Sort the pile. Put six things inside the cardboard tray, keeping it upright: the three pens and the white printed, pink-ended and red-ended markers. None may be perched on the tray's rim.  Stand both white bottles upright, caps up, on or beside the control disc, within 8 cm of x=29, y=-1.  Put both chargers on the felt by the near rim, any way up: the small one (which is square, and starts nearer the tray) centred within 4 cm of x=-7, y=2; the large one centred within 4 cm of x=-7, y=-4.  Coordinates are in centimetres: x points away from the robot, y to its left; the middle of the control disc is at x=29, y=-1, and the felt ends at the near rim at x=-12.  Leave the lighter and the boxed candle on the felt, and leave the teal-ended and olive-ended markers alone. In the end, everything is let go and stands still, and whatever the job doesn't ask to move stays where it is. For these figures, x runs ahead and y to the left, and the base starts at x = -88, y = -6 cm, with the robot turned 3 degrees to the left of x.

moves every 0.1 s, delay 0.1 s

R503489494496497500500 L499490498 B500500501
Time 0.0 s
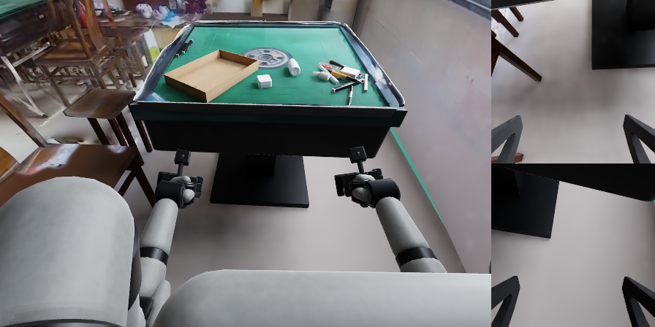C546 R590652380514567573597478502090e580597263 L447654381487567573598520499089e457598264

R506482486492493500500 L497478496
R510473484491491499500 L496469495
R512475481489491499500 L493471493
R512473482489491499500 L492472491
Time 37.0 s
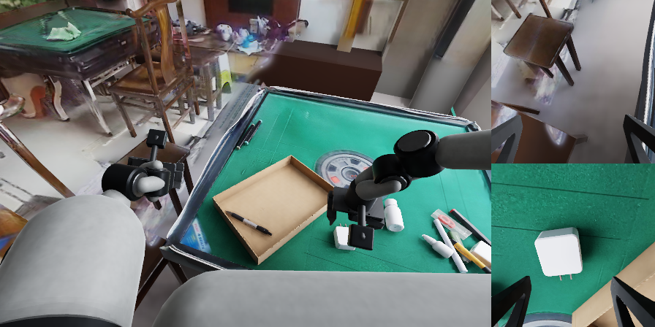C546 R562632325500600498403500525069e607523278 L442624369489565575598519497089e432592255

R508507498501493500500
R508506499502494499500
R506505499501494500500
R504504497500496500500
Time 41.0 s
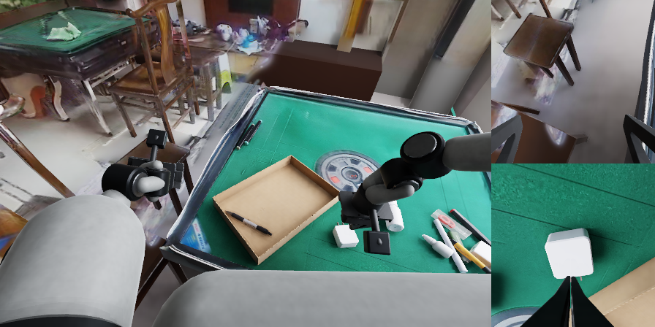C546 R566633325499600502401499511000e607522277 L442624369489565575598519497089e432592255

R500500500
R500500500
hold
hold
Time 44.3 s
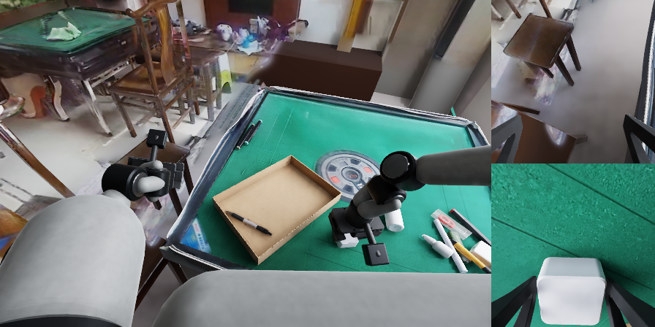C546 R566646325500600500400500492048e604532284 L442624369489565575598519497089e432592255

R500499501500500500460
R500499500500500500460
R499499500500500501460
R499493500
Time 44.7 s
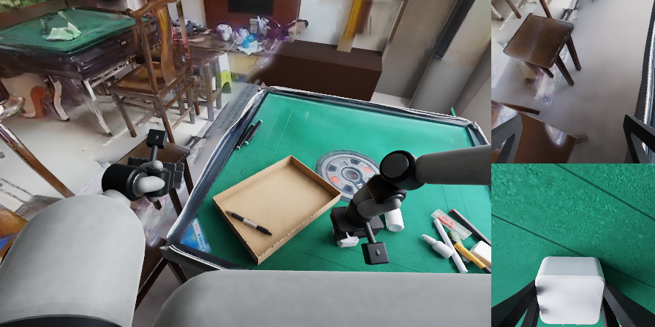C546 R566646326500600500400500492048e604532284 L442624369489565575598519497089e432592255

R500488500
R500481500
R500475501
R502469500
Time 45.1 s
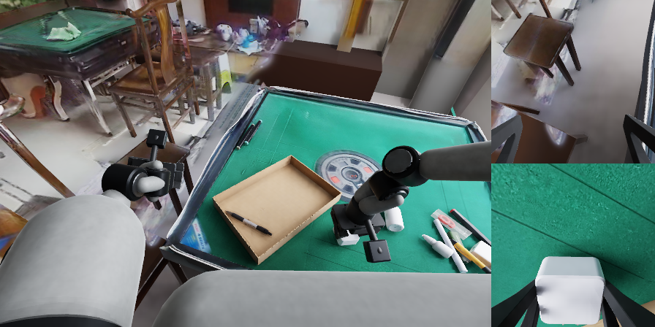C546 R565641326499600500400499491048e604528282 L442624369489565575598519497089e432592255

R502466499
R502478500
R502491500
R501499497
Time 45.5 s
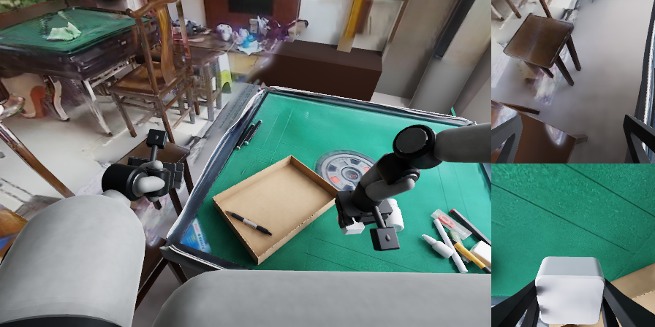C546 R566632327499600502400499491048e605523280 L442624369489565575598519497089e432592255

R501500497
R501500497
R501500497
R501500497
R501500497
hold
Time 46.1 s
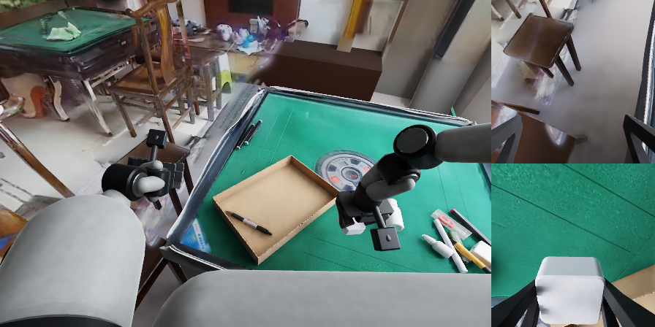C546 R566632326499600501400499492048e605523280 L442624369489565575598519497089e432592255

hold
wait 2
R492499490500501500490
R485499480
R479499473500502500490
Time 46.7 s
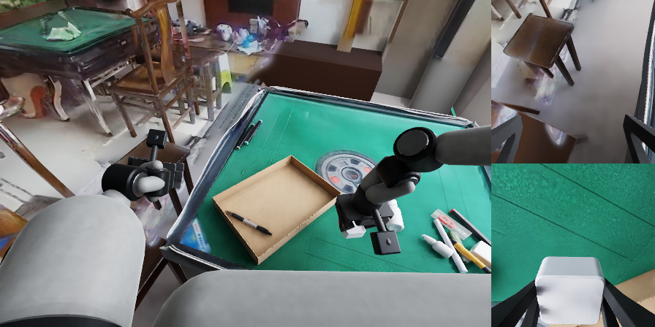C546 R563633321499600499400499492048e606522279 L442624369489565575598519497089e432592255

R480498475501503500490
R482497478502503500490
R482502477501503500490
R482505477501504499490
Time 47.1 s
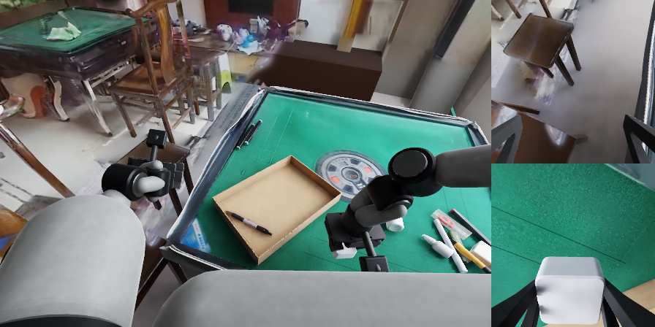C546 R555633310500600500400500495048e607522276 L442624369489565575598519497089e432592255

R481506477501503500490
R488505485
R495511496
R499516502
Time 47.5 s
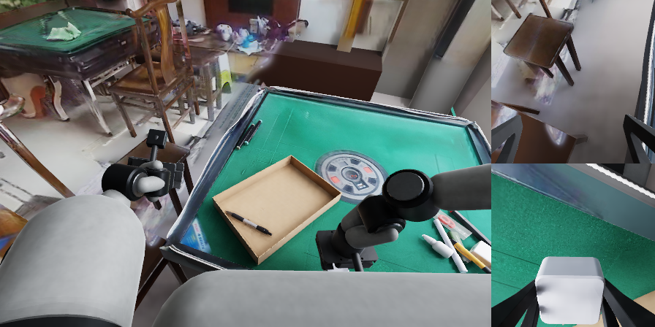C546 R549635303499600499400499498048e607525276 L442624369489565575598519497089e432592255

R499518502
R498514501
R499508502
R500507503
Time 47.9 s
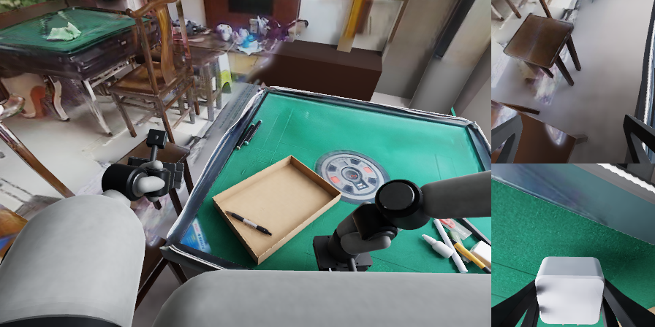C546 R549641303500600499400500498048e607528278 L442624369489565575598519497089e432592255

R500508504
R500509504
R499508503
R499507504
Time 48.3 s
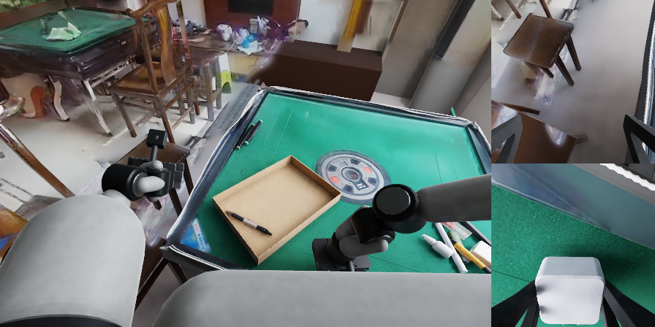C546 R549644303500600499400500498048e606530279 L442624369489565575598519497089e432592255

R499506504
R499506504
R500504505501500500514
R500502504501500500514
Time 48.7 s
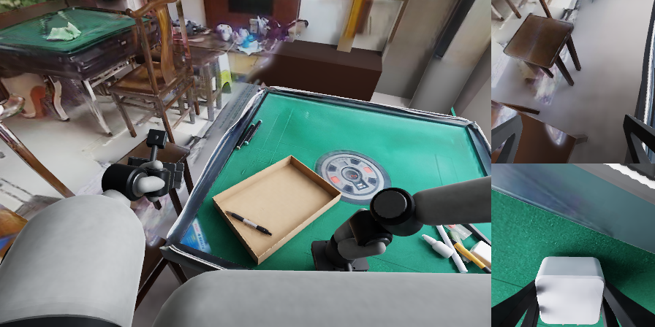C546 R549646303500600499400500498048e606531280 L442624369489565575598519497089e432592255

R500500504501500501513
R500500504
R499500504
R500500504
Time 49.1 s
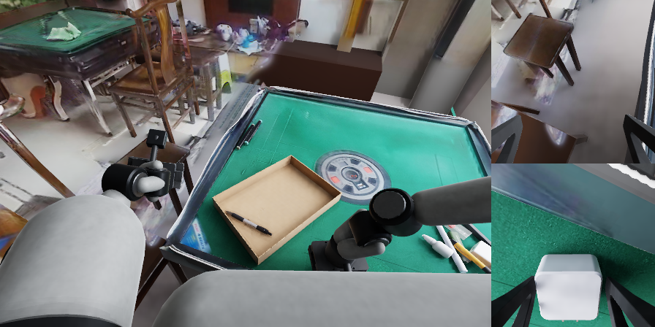C546 R549646303500600499400500498060e606532280 L442624369489565575598519497089e432592255

R501500502
R500500502
hold
hold
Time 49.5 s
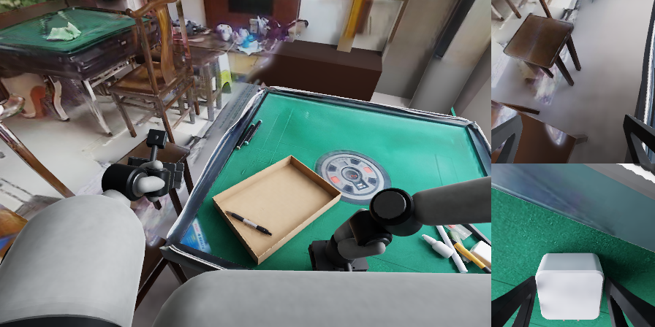C546 R549646303500600500400500498060e606530279 L442624369489565575598519497089e432592255

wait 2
R500488501
R500476501
R504466501500501499500
R509464501500503499500
R523475502500507499500
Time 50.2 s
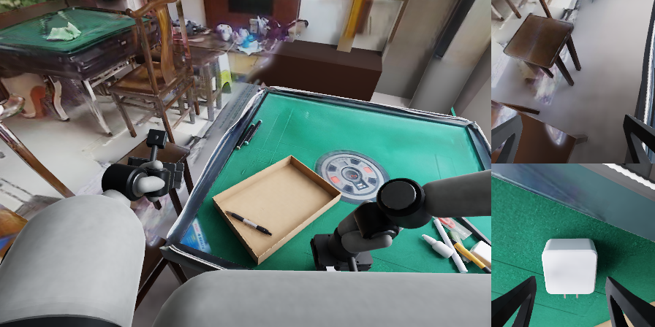C546 R550636304499600500400499500060e608525276 L442624369489565575598519497089e432592255

R534485502500509499500
R537491503500510499500
R537494502499511500505
R538496502499511500505
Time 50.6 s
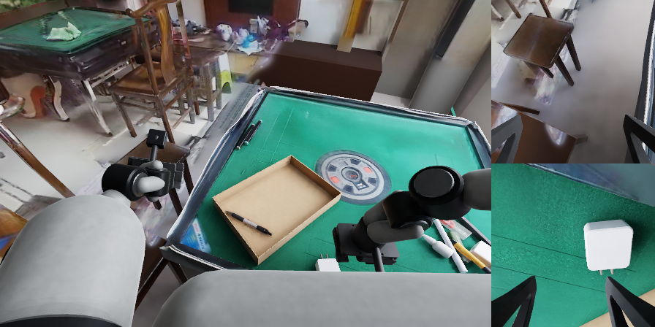C546 R563632305500600501401500512062e611518268 L442624369489565575598519497089e432592255

R538496501499511500500
R537495502499511500500
R537495503499511500500
R537496503500511500500
